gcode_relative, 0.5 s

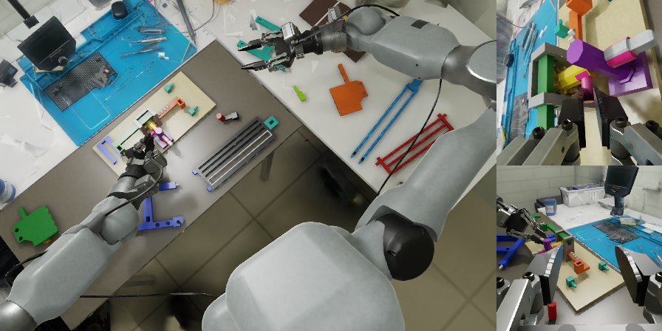R 530 -235 213, 39 90 -17, 92 -40 0, 49. L 544 65 61, 68 -48 -55, -69 -15 -71, 9. Camera 98 34 1074, 22 -14 -96, -55 -84 0

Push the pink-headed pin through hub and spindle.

T1 G91 G1 X0.0 Y0.0 Z0.0 A0.0 B0.0 C0.0 S49.8
T2 G91 G1 X0.5 Y0.6 Z0.7 A-0.1 B-0.1 C-0.1 S32.6
